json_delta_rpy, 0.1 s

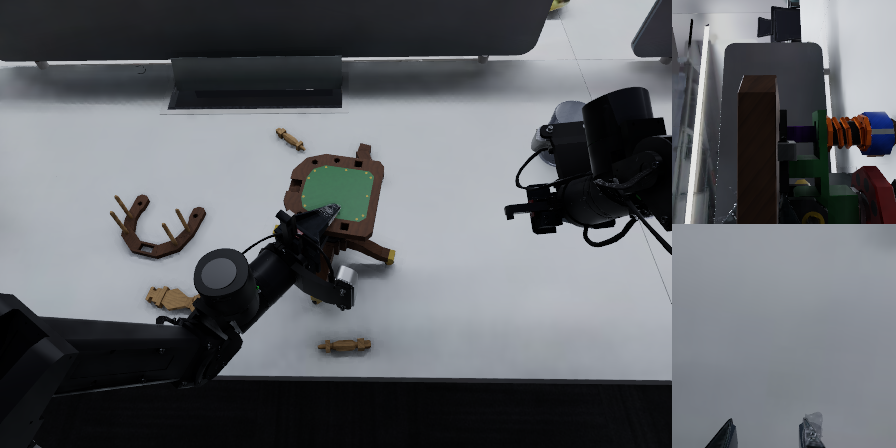R 360 -271 166, 42 5 -91, 9 -100 -1, 32. L 366 22 168, 75 -66 -1, 0 1 -100, 12. Camera 4 4 707, 54 2 -84, -1 -100 -3

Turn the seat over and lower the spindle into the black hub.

{"right": {"grip": 0.37}, "left": {"position": {"x": -0.1, "y": -0.4, "z": -2.0}, "grip": 0.00}}
